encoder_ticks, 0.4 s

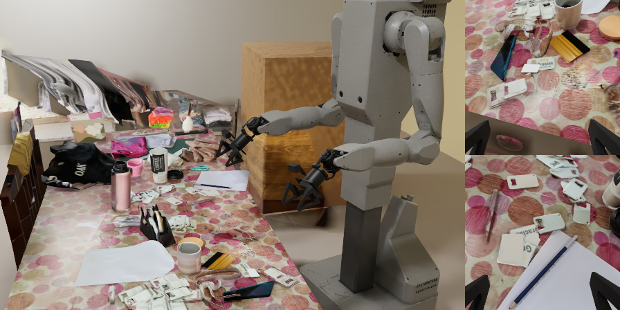R joints 7 -9 1 97 -1 -41 0, 584 -283 138, 76 -6 -65, 4 -99 14, 89. L joints -5 9 0 -98 -1 39 -1, 606 304 178, 81 12 -58, 1 -98 -19, 89. Torso joints -135. Base. Camera 1440 1525 889, -42 -84 -34, -89 45 0
2124,1942,2057,3150,2039,1581,2052,89,1990,2155,2053,929,2036,2494,2038,89,-135,0,0,2048

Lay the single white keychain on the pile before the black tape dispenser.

2124,1942,2057,3150,2039,1581,2052,89,1990,2155,2053,929,2036,2494,2038,89,-135,20,-1,2063
